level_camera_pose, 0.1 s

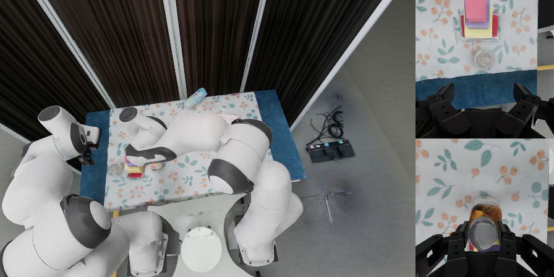R -287 999 442, 1 100 -1, 3 -1 -100, 39. L -516 934 407, 1 100 0, 3 0 -100, 85. Camera 1173, -1 89 46, 100 1 0
R428750360501600499503499400039 L371734352501600500503500400085

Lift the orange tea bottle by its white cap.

R428750361500600500503500400075
